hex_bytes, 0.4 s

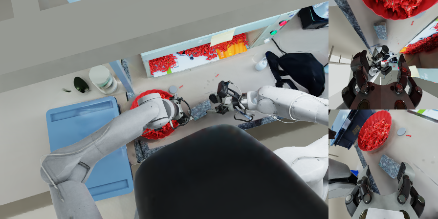R 209 939 193, -86 51 1, 28 46 84, 80. L 85 852 158, 49 86 18, -35 0 94, 81. Camera 1040, 0 98 18, 100 0 0

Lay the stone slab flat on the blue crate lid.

7158987A1946692249556800800800800800800559
